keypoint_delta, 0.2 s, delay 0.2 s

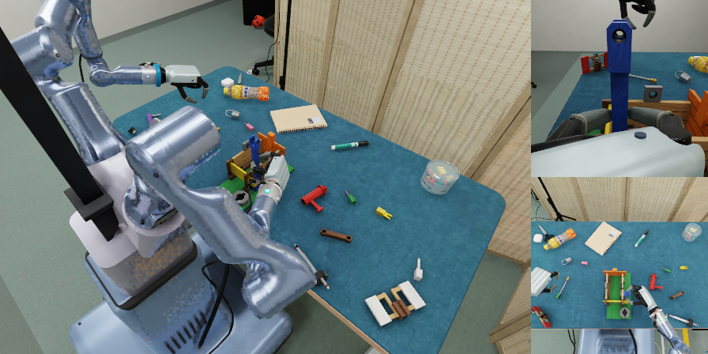R -30 642 663, -73 17 66, 67 -1 74, 15, tips -6 77 132, -4 117 138, -12 86 85, -30 85 81, -49 91 78. L -232 595 919, 35 93 -11, 85 -27 46, 19, tips -8 73 133, -6 117 140, 5 86 86, 23 87 81, 41 93 79. Camera 780, 0 73 68, 100 0 0

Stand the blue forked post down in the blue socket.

R500505500509499511489500488i500500500m500500500 L500500500504499502496501498t500500500i500500500r500500500
